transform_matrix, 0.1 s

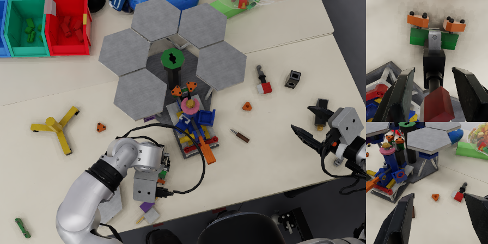R 264 -227 206, 78 51 -37, 55 -84 0, 52. L 277 93 57, 14 -8 -99, 38 92 -2, 40. Camera 83 70 929, 30 -7 -95, -22 -98 0
right matrix: 0.310 0.549 0.776 0.264 0.201 -0.836 0.511 -0.227 0.929 -0.002 -0.370 0.206; gripper: 0.052
left matrix: -0.913 0.382 0.145 0.277 0.375 0.924 -0.076 0.093 -0.163 -0.015 -0.986 0.057; gripper: 0.040

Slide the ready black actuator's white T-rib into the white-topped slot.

right matrix: 0.310 0.549 0.776 0.264 0.201 -0.836 0.511 -0.226 0.929 -0.003 -0.370 0.206; gripper: 0.051
left matrix: -0.911 0.387 0.145 0.278 0.380 0.922 -0.072 0.093 -0.162 -0.010 -0.987 0.045
